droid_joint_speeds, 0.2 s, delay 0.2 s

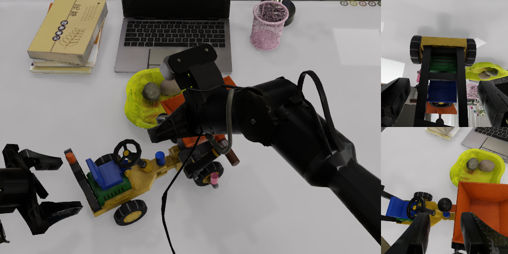R joints 31 92 -82 14 38 -3, 364 -21 231, 48 49 -72, 56 -81 -18, 34. L joints 4 86 -47 -57 54 -82, 294 174 131, 36 -62 -69, 87 50 1, 77. Camera 6 -37 726, 56 -1 -83, -1 -100 0

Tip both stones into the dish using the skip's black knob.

[0.00, 0.00, 0.00, 0.00, 0.00, 0.00, 0.63, 0.00, 0.00, 0.00, 0.00, 0.00, 0.00, 0.14]
